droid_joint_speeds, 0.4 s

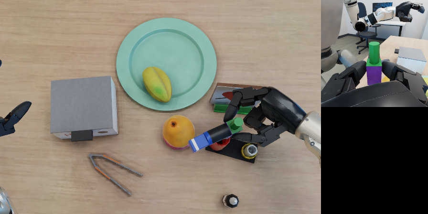R joints -38 -62 42 14 48 -13 23, 260 -109 171, -39 91 -17, 92 39 2, 23, tips -7 66 133, -8 97 128, -46 39 61. L joints -17 22 35 -20 12 20 -12, 318 260 254, 65 -68 -34, 75 49 45, 64, tips 7 48 126, 8 123 133, 44 45 57. Camera 145 10 728, 27 1 -96, -1 -100 -2

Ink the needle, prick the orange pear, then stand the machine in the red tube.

[-0.02, 0.41, 0.03, 0.66, -0.20, -0.36, 0.18, 0.98, 0.000, 0.000, 0.000, 0.000, 0.000, 0.000, 0.000, 0.000, 0.000, 0.00, 0.00, 0.00, 0.00, 0.00, 0.00, 0.00, 0.36, 0.000, 0.000, 0.000, 0.000, 0.000, 0.000, 0.000, 0.000, 0.000]
